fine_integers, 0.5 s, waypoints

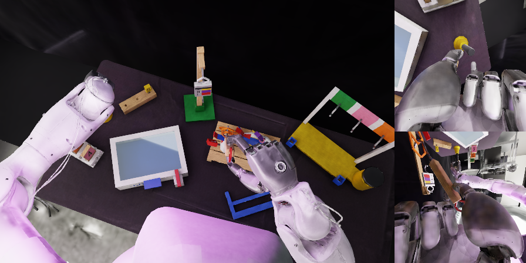R 385 9 360, 32 71 -62, -81 -13 -57, 16, tips -47 -81 193, -46 -107 194, -27 -77 97, -7 -80 91, 11 -88 81. L 500 471 126, -16 47 -87, 94 33 0, 35, tips -50 73 194, -49 116 194, -27 77 97, -6 80 92, 12 87 83. Camera 179 28 1032, 32 10 -94, 28 -96 0
38533,931,36001,-18705,12529,1749,1643,-4740,-8124,19310,-4569,-10737,19440,-2706,-7727,9651,-665,-8000,9107,1104,-8796,8095,50005,47119,12650,-15562,-21936,-4180,3496,-5047,7259,19445,-4860,11568,19441,-2725,7715,9709,-642,8021,9216,1197,8729,8313

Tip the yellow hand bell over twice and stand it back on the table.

38533,931,36001,-18705,12529,1749,0,-4758,-8044,19352,-4542,-10665,19413,-2706,-7727,9651,-665,-8001,9107,1103,-8797,8094,50021,47096,12633,-15559,-21950,-4181,3699,-5039,7285,19438,-4849,11539,19433,-2725,7715,9709,-643,8021,9216,1197,8730,8313
